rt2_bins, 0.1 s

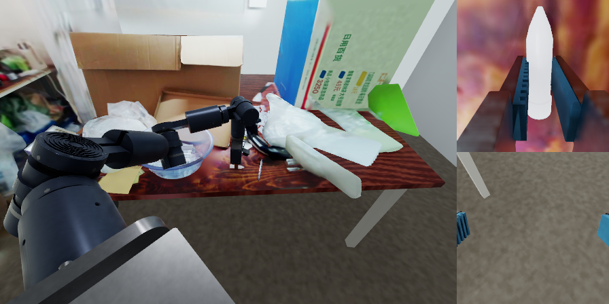R 639 -403 -68, 75 1 -67, -1 -100 -2, 92. L 602 508 17, 1 0 -100, -76 -65 0, 14. Base. Head 47 40. Camera 127 57 640, 53 56 -64, 73 -68 1

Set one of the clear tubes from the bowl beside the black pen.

0 128 128 128 128 128 128 1 128 128 127 128 128 128 255 128 128 128 128 128
